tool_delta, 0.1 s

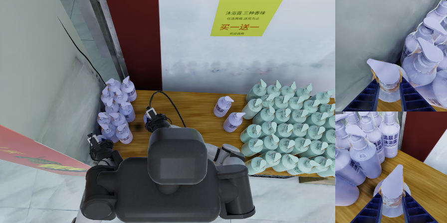R -92 1290 440, -45 62 65, 82 -1 58, 32. L -365 1289 299, -45 62 65, 82 0 58, 34. Camera 1474, 0 94 34, 100 0 0

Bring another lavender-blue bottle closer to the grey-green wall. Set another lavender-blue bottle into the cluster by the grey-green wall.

R498499501500500500468 L498499500500500500466
